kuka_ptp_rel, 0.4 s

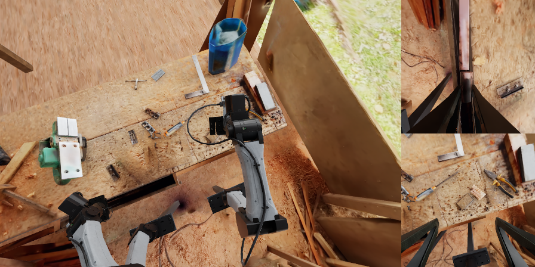R joints -14 81 86 -71 0 2, 305 -273 248, 39 -9 -92, -27 -96 -2, 98. L joints 34 72 41 -41 -11 -52, 189 367 74, 14 32 -94, 99 -5 12, 20. Camera 141 -98 871, 25 -10 -96, -37 -93 0

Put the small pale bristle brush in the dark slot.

R: PTP_REL {A1 -1.87, A2 15.89, A3 -2.32, A4 10.66, A5 5.14, A6 22.06}
L: PTP_REL {A1 18.20, A2 15.56, A3 8.29, A4 8.62, A5 5.48, A6 13.11}
L: GRIP(0.0)
